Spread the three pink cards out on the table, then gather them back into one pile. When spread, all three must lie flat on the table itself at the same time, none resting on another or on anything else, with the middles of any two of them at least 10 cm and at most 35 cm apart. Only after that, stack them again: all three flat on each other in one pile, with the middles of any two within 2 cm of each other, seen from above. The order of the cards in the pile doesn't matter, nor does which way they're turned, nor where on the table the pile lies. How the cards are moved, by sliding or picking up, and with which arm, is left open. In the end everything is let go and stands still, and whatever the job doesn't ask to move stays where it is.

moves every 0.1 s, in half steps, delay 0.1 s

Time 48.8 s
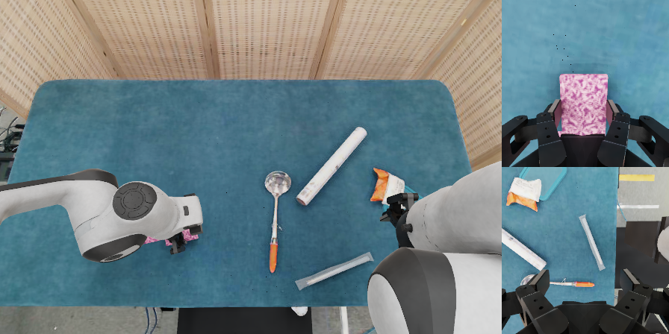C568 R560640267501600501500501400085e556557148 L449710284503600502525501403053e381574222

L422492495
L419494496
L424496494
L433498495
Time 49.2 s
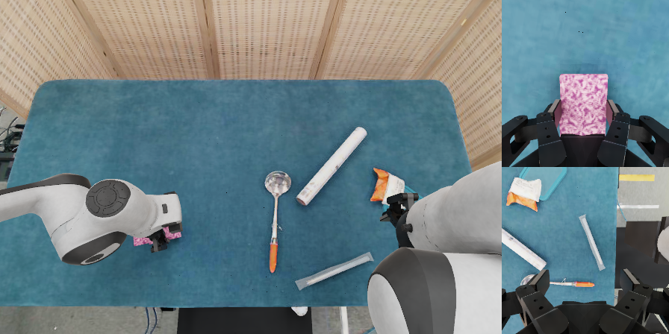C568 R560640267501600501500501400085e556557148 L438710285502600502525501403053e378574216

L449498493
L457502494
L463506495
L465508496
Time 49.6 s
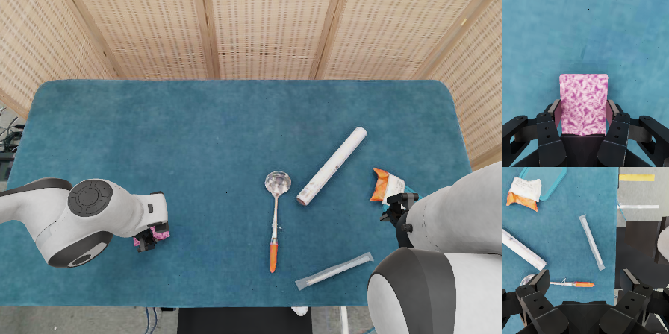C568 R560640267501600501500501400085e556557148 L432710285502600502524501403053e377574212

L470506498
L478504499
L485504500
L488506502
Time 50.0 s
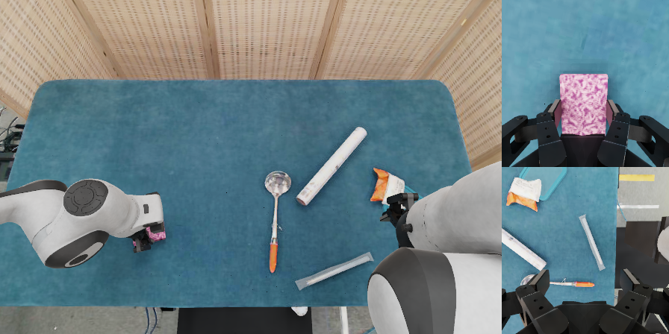C568 R560640267501600501500501400085e556557148 L429712285502600501525500403053e376574212

L488510502
L490512502
L494514504
L499512506
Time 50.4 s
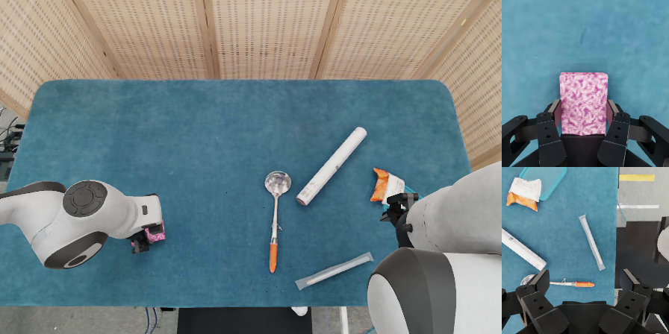C568 R560640267501600501500501400085e556557148 L428713284501600500525500403053e376575212

L501508509
L502506510
L502504510
L502504510
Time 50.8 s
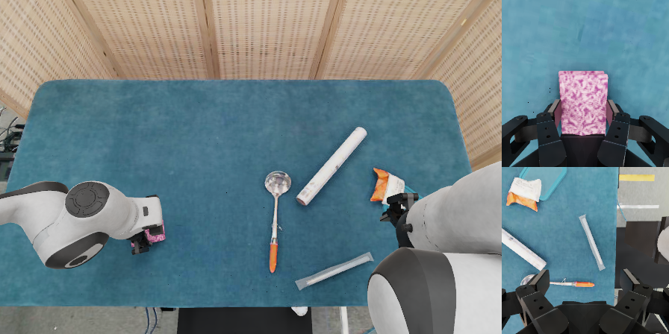C568 R560640267501600501500501400085e556557148 L427714284500600499523499403053e376575213

L502502510
L504502511
L504502511
L505502509
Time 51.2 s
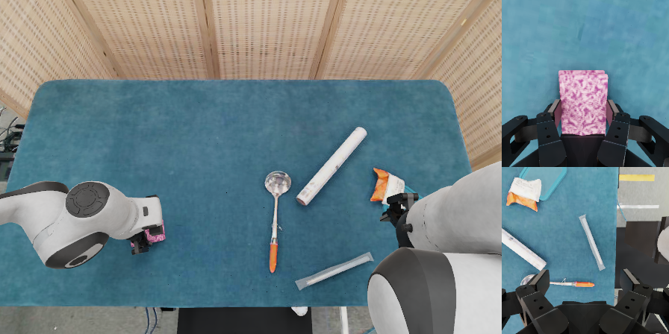C568 R560640267501600501500501400085e556557148 L427714284500600500523499403053e376575214

L503502508
L502500505
hold
hold
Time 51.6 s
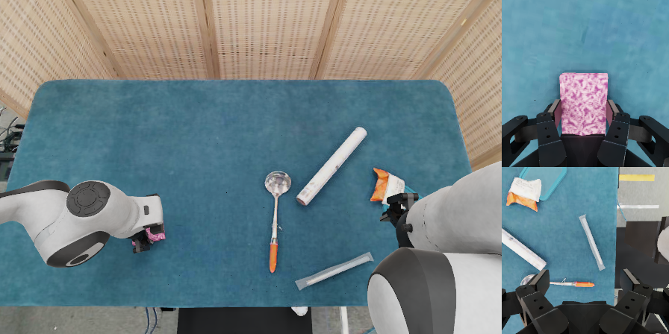C568 R560640267501600501500501400085e556557148 L428715285501600500524500403053e377575214

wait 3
L501502498
L501504498
L501504498500500500532
L501504498498500499532
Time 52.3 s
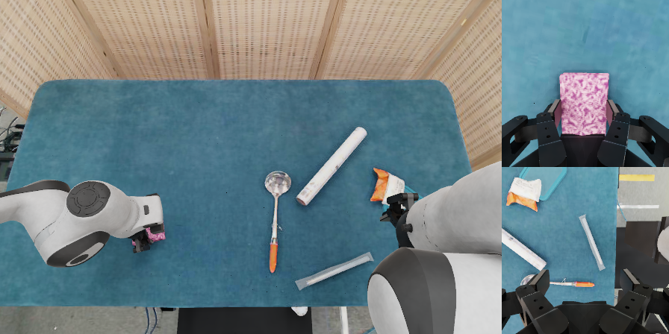C568 R560640267501600501500501400085e556557148 L428715285501600501524500403054e377575215

L502502501498500499531
L502500501498500499522
L502494501500500500513
L502486501
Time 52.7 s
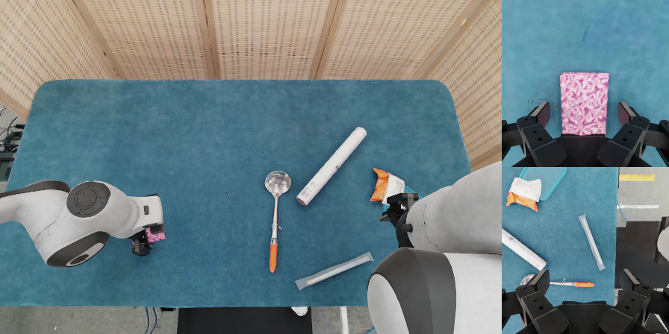C568 R560640267501600501500501400085e556557148 L428715285501600500525500403085e377575214

L500464500
L496440498
L488416493
L474404480
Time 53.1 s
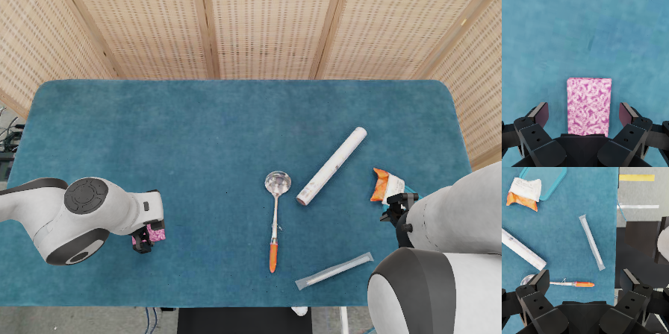C568 R560640267501600501500501400085e556557148 L430709288504600503526502403085e377574210

L465410470493504506500
L465422465493504506500
L472446464491504505500
L483464464491504505500
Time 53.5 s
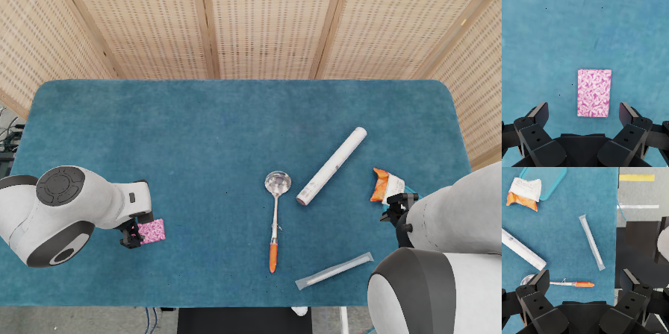C568 R560640267501600501500501400085e556557148 L426696288503600504527503404085e378569200

L490482467491506505500
L496490470492506503500
L497496471490504502500
L497498472490504502500
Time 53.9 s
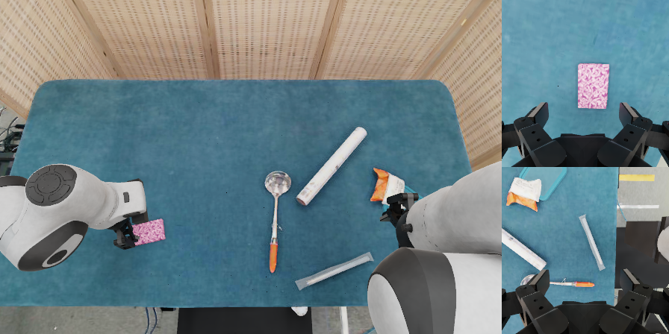C568 R560640267501600501500501400085e556557148 L425694288502600504526503404085e379568196

L496500474490504502500
L496500474493504501500
L496500479493504501500
L496500485
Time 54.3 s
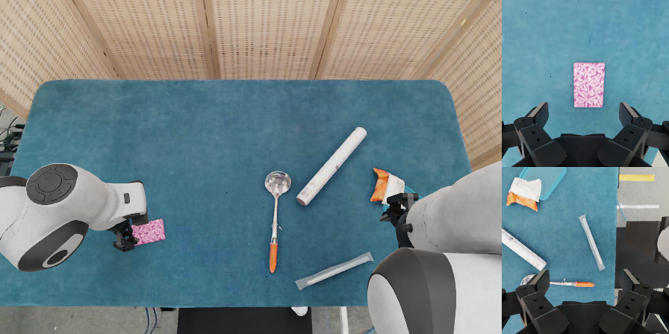C568 R560640267501600501500501400085e556557148 L425693285501600501525501403085e379568196

L497500492
hold
hold
hold
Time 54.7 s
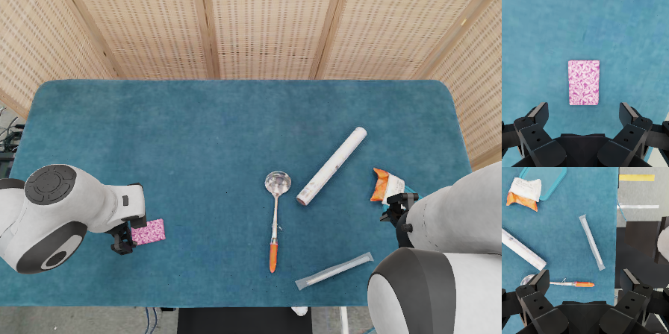C568 R560640267501600501500501400085e556557148 L425693284501600500524499403085e379568195

hold
hold
hold
hold
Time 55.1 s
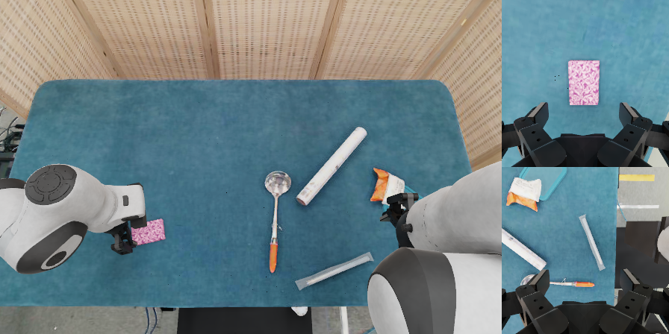C568 R560640267501600501500501400085e556557148 L425693284501600500524499403085e379568195

hold
hold
hold
hold
